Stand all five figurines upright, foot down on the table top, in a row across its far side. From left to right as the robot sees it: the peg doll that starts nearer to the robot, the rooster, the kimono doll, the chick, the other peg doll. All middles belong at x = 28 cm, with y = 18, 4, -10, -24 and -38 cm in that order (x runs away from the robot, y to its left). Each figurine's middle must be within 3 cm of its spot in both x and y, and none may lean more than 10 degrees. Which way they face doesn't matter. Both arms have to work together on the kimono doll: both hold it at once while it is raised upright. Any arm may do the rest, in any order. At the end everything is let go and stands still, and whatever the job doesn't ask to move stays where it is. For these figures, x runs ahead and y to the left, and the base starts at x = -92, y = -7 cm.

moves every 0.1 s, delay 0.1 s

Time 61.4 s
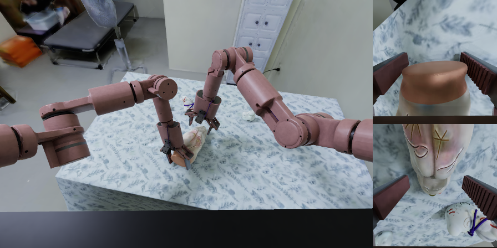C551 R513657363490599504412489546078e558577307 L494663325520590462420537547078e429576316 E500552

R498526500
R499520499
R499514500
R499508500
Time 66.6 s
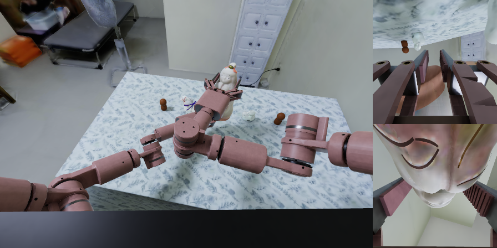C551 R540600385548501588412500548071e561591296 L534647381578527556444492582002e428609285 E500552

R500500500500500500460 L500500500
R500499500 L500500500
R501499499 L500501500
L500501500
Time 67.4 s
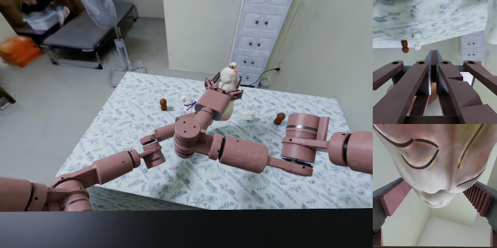C551 R540600385548501588412499548071e562592296 L534647381578526556444491582000e428609285 E500552

hold
R500508500e500507500 L500507500e500507500
R500515500e500514500 L500514500e500514500
R500517500e500518500 L500518500e500518500
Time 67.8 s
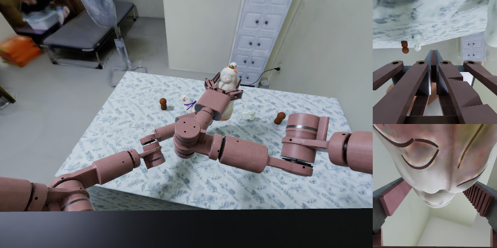C551 R540602385548501588412499548071e562593296 L534649381578526556444491582000e428610285 E500552

R500517500e500518500 L500518500e500518501
R500512500e500511500 L500512500e500511501
R500506500e500505500 L500506500e500505500
R499503500e500503500 L501502500e500503500
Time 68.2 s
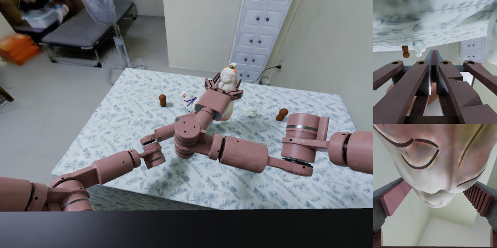C551 R539599385547501588412499547071e561590297 L533646382578526557443491582000e428607285 E500552

R500502500e500504500 L501502500e500504500
R500502500e501505501 L500503500e500506499
R500503500e500505502 L500503500e500507499
R500504500e500504501 L500504500e500505499
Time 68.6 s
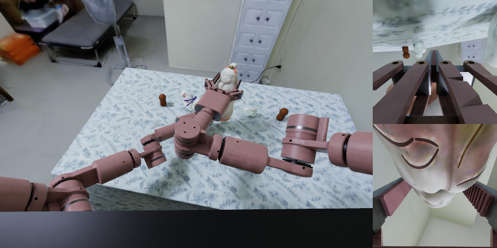C551 R539599385547501588412499547071e561590297 L533646382578526557443491582000e428607285 E500552

R500503500e500503501 L500502500e500504499
R499503500e500504501 L500502500e500505499
R499503500e500505501 L500503500e500506499
R500503500e500504501 L500504500e501505499
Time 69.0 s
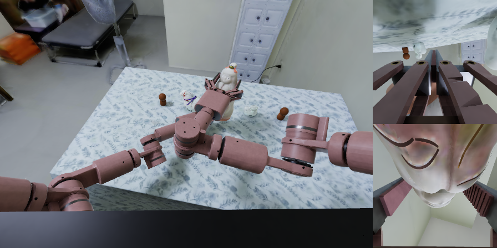C551 R539599385547501588412500547071e561590297 L533646382578526557443491582000e428607285 E500552

R500503500e501503501 L500502500e500504499
R500503500e500504501 L500502499e500505499
R500503500e501505502 L500503499e500506499
Re501505502 L500502500e501506499
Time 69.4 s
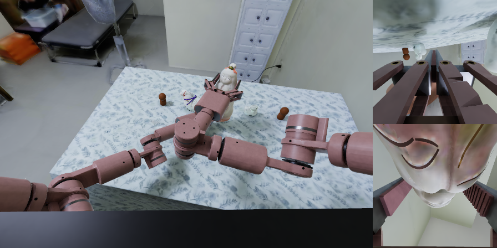C552 R543600380547501588412499547071e565591291 L537647376578526557443492582000e431607280 E500552

Re500503501 Le501503499
Re500501501 Le501501500
Re500501501 Le501501500
Re500501500 Le500501500
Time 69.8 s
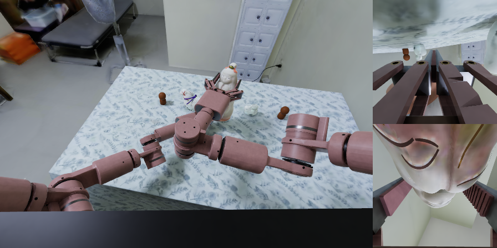C552 R543599380547501588412499547071e565590291 L537646376578526557443491582000e431607280 E500552

hold
hold
hold
hold
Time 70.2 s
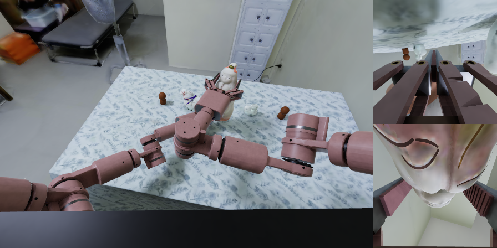C552 R543599380547501588412499547071e565590291 L537646376578526557443491582000e431607280 E500552

R500500499
R500500497502500501490
R501500494504500501490
R503499492506500502490
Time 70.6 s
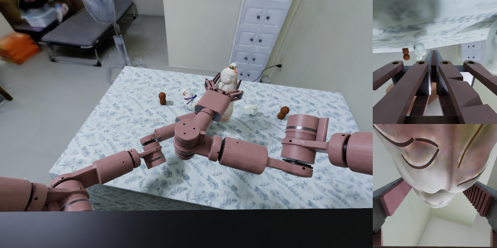C552 R543599378548499588412497548071e565591290 L537646376578526557443491582000e431607280 E500552

R503499490507500502490
R503499489508500502490 L500502500
R503499490507500502490 L499503499
R502499491506500502490 L498503499
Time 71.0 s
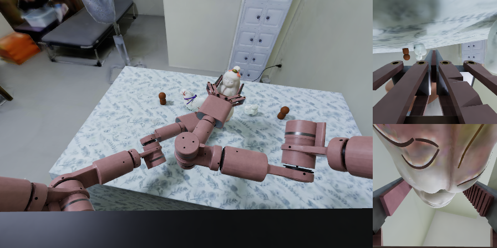C552 R545599374548491587412489547071e566594288 L537646376578526557444491582000e432607280 E500552

R501499494504500501490 L499503500
R501499496 L500503500
L499502500
hold
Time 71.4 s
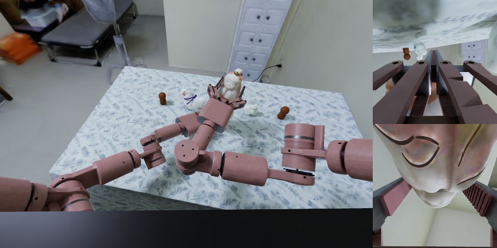C552 R545599372548489587412486546071e566595287 L537646376579525557444491582000e432607279 E500552

hold
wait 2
L497501498
L495500496
L488499492
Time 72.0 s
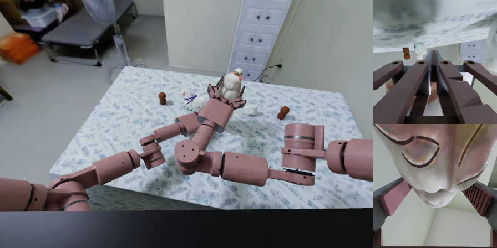C552 R545598372548489587412486546071e566595287 L536645375578525557444491582000e428609279 E500552

L483498488
L476498483
L471497481
R501503508501497500490 L470495481
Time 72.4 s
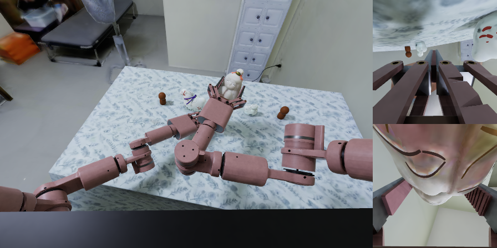C552 R545598372548489587412485546069e568595288 L527642369578525557444490582000e414615277 E500552

R501506515502494501490 L469493482
R505512524502490501490 L475494485
R506516531502486501490 L480495489
R507518532502485501490 L485496492e477499505
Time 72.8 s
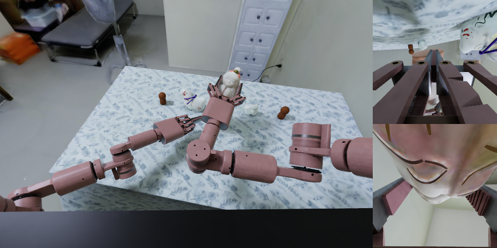C552 R545603382533487593406483531069e578598292 L516638363579524556444490582000e399618276 E500552

R506518531503485501490 L489497494e482498505
R506517526503487501490 L493499497
R506516522502488501490 L496500498
R504514514501492501490 L498500499
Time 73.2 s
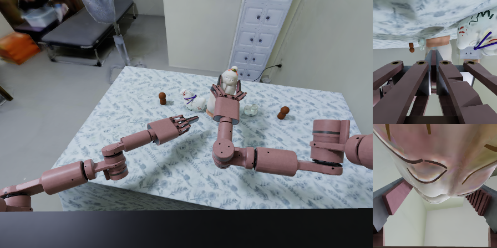C552 R546610394512484598402480509069e592601297 L513637361579524556444490582000e393618277 E500552

R503513508501496500490
R501511504
R501509501
R500506500
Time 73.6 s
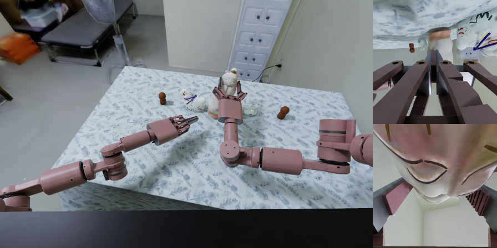C552 R547614396509482598402481505069e596602297 L513637361579524556444490582000e393618277 E500552

R500504500
R500503500
R500502499
R500502499
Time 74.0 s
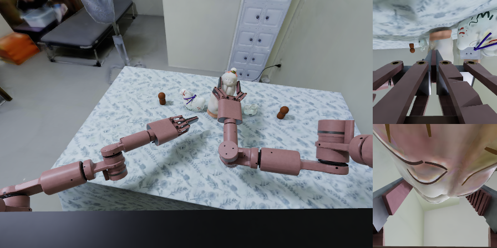C552 R547614396509481598402480505069e595602297 L513637361579524556444490582000e393618277 E500552

R500502500
hold
R501502500
R501502500
hold
R500499500
R500497500
R503493503
R506489506
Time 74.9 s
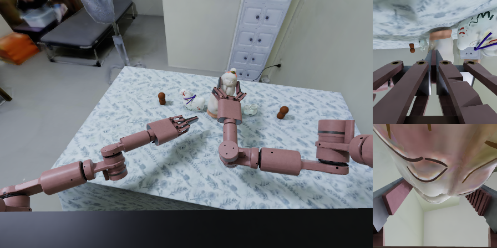C552 R547614396509483598402480505069e596601298 L513637361579524556444490582000e393618277 E500552

R508494509
R510500512
R508506509
R504509505
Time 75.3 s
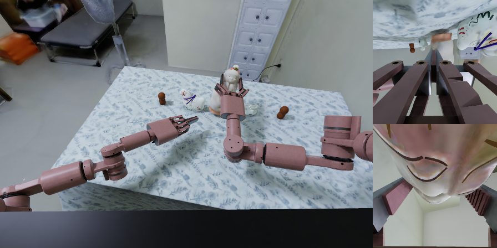C552 R550613400509483598402480505069e598601299 L513637361579524556444490582000e393618277 E500552

R502507502
R501505500
R500504500
hold
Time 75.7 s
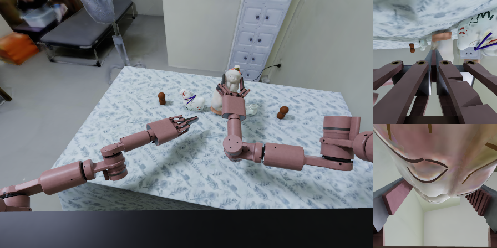C552 R551614401509482598402481505069e598601299 L513637361579524556444490582000e393618277 E500552

hold
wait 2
R499501498500499500490
R497500496500499499490
R494501493500499496490
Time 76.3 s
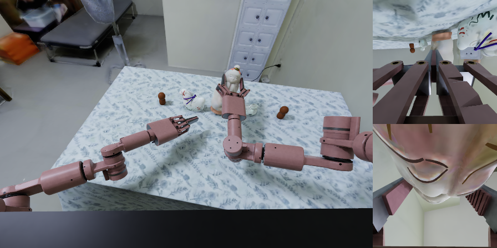C552 R551614401508481598402481505069e598601299 L513637361579524556444490582000e393618277 E500552

R491500490501499494490
R491500490501499495490
R492501491501499495490
R495501494501500496490
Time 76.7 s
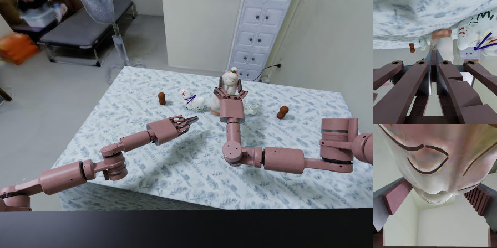C552 R546614396505479598401489502069e598602298 L513637361579524556444490582000e393618277 E500552

R496502497
R498502498
hold
hold
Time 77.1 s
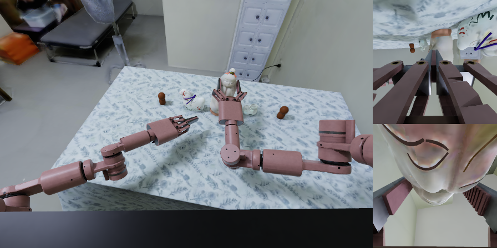C552 R546614396505479598400491503069e597602297 L513637361579524556444490582000e393618277 E500552

hold
R500501500500499500514
R500500500500499500513
R501500500500500500512
R500500500
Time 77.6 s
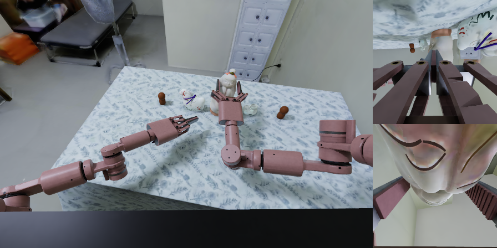C552 R545614395504479598400490502080e597602297 L513637361579524556444490582000e393618277 E500552

hold
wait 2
R500501496 L499500499500500500540
R499502492 L498499499500500500540
R499502482 L496498497500500500540
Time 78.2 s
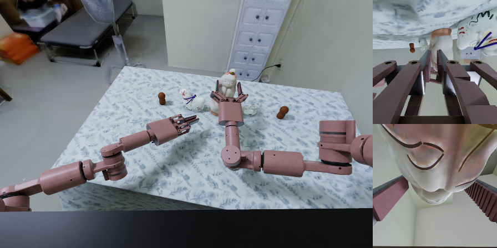C552 R545615394504479598400490502080e598603296 L512636361579524556444490582028e391617277 E500552

R499502474 L493496495500500500540
R498500469 L492492494500500500540
R497497465 L491490494500500500526
R498491468 L492487494500500500510
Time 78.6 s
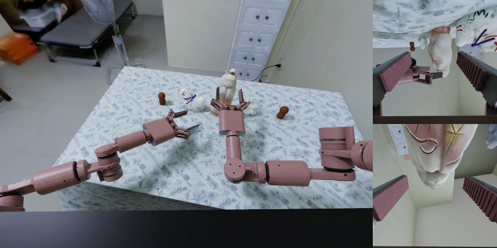C552 R544614380504479598400490502080e600605293 L509633359579524557444490582080e387617278 E500552

R498487471 L493484494
R499489480 L495488496
R499492489 L497492498
R500496496 L499496499
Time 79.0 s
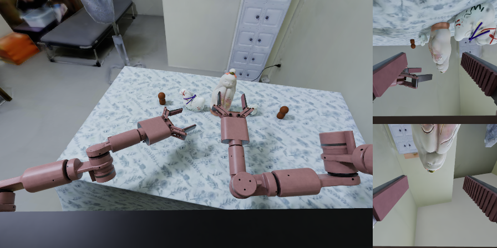C552 R544609371504479598400490502080e602607292 L506628357579525557444490582081e383615280 E500552

hold
hold
hold
hold
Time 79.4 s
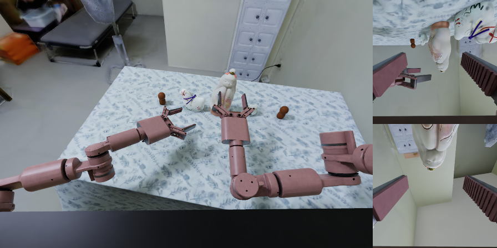C552 R544608371504479598401490502080e602607292 L507628357579525556444490582081e383615280 E500552

hold
hold
hold
hold
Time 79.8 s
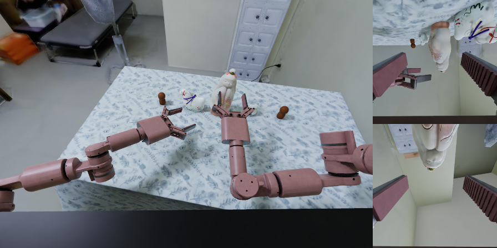C552 R544608371504479598401490502080e602607292 L507628357579525556444490582081e383615280 E500552

hold
hold
hold
hold
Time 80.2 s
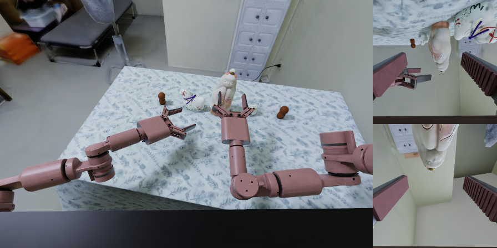C552 R544608371504479598401490502080e602607292 L507628357579525556444490582081e383615280 E500552

hold
hold
hold
hold
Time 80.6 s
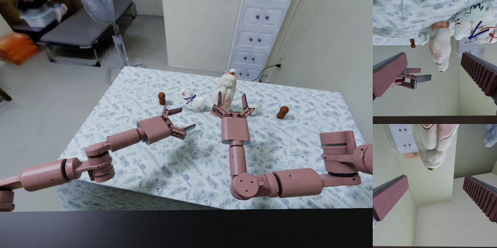C552 R544608371504479598401490502080e602607292 L507628357579525556444490582081e383615280 E500552

done
